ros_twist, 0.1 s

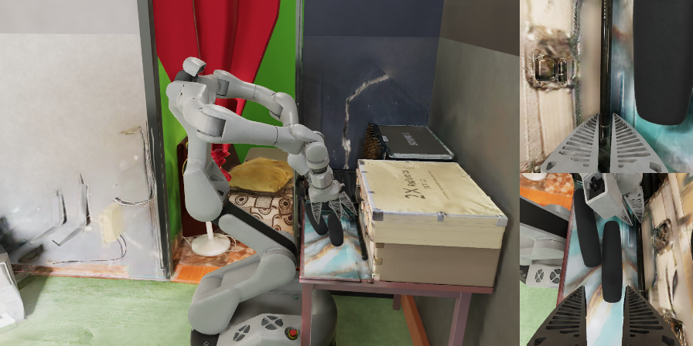R 265 -257 112, 18 34 -92, 98 3 21, 68. L 372 -35 30, 70 0 -71, -71 -1 -70, 19. Base. Camera 178 -1789 840, -10 93 -34, 99 11 0

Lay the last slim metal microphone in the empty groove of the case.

right_twist: {linear: {x: 0.000, y: 0.000, z: 0.000}, angular: {x: 0.00, y: 0.00, z: 0.00}}
right_gripper: {position: 0.070}
left_twist: {linear: {x: 0.039, y: -0.022, z: 0.026}, angular: {x: -0.03, y: -0.09, z: -0.03}}
left_gripper: {position: 0.019}
cmd_vel: {linear: {x: 0.000, y: 0.000}, angular: {z: 0.00}}
